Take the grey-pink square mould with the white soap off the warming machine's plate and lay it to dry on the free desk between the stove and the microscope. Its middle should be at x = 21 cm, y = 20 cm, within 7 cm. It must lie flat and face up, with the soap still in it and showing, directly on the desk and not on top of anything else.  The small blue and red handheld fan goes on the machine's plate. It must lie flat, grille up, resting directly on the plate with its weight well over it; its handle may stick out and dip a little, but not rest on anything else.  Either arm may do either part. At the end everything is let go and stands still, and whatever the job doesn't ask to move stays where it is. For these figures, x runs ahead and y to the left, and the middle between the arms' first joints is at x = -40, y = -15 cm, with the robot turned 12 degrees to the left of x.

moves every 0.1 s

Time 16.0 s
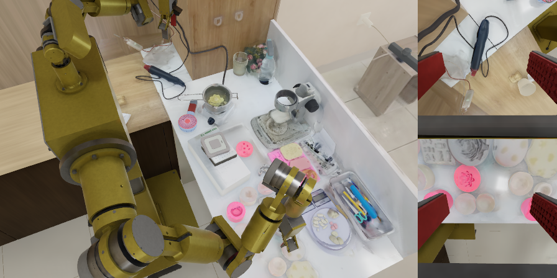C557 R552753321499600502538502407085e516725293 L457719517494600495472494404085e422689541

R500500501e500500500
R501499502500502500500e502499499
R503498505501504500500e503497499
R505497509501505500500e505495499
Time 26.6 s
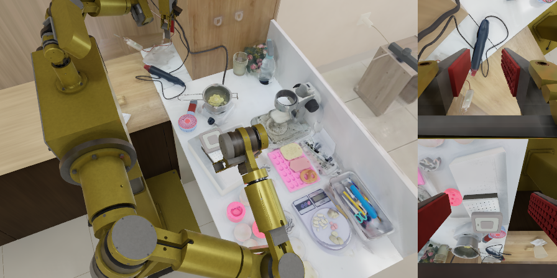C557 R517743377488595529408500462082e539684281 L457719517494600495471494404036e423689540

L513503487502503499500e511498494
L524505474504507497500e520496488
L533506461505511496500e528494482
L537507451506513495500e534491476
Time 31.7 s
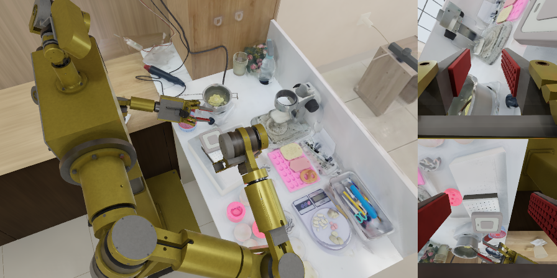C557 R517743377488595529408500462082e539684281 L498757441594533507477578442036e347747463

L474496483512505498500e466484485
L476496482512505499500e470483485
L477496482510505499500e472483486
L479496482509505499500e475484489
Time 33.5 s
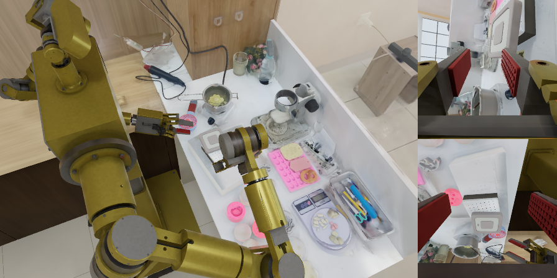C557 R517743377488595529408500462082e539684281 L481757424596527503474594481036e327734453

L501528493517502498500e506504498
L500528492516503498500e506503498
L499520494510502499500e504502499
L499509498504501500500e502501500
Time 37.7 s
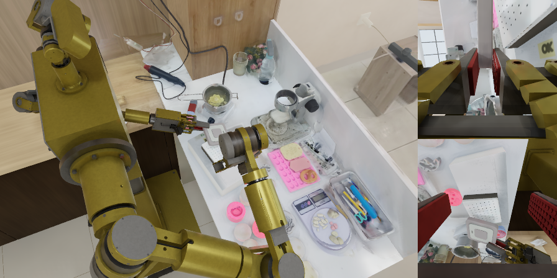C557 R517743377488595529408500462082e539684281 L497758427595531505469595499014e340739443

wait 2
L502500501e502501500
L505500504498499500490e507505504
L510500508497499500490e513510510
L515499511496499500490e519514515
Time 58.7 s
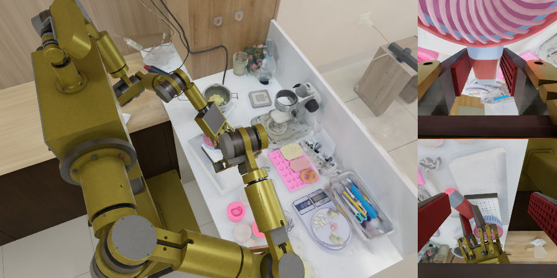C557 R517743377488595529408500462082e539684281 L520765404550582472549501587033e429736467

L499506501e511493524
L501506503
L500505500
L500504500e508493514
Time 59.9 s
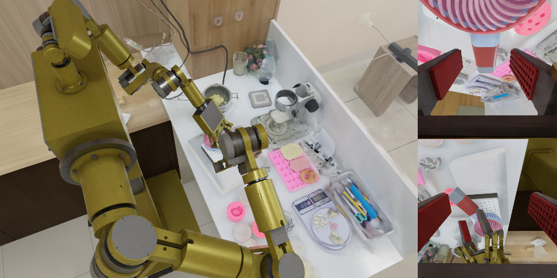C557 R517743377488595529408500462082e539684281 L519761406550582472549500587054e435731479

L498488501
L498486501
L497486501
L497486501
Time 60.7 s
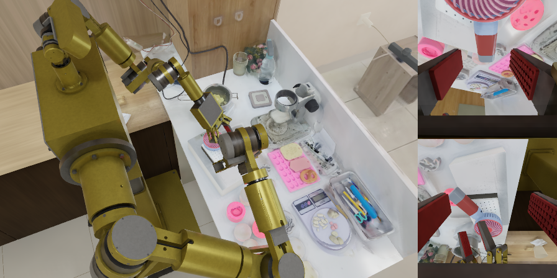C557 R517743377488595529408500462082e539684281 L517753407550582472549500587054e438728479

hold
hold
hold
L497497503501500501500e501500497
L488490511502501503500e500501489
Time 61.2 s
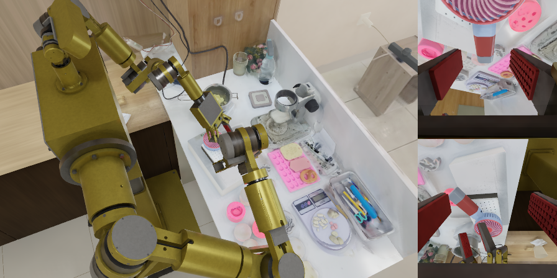C557 R517743377488595529408500462082e539684281 L516752408549583474549499587054e439728478

L478484519503502506500e499502482
L472483522504503507500e500501477
L472485520503503507500e499501479
L480490513501502505500e499500486
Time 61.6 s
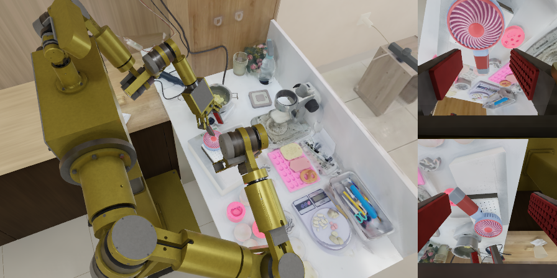C557 R517743377488595529408500462082e539684281 L505746417540589477552499585054e438728470

L493496504e499500494
hold
hold
hold
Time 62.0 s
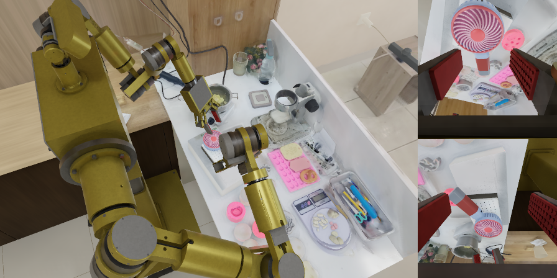C557 R517743377488595529408500462082e539684281 L504746418538589476553500585054e438728469

hold
hold
hold
hold
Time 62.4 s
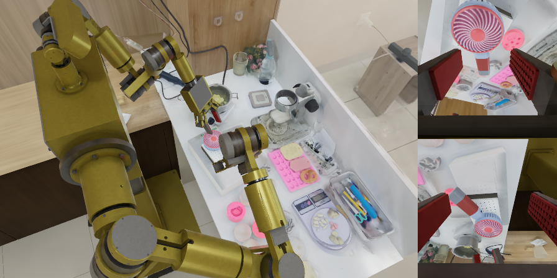C557 R517743377488595529408500462082e539684281 L504746418538589476553500585054e438728469

hold
hold
hold
hold
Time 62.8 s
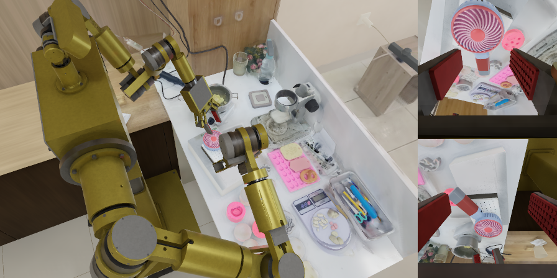C557 R517743377488595529408500462082e539684281 L504746418538589476553500585054e438728469

hold
hold
hold
hold
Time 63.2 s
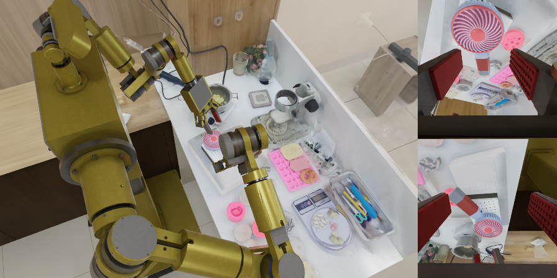C557 R517743377488595529408500462082e539684281 L504746418538589476553500585054e438728469

done
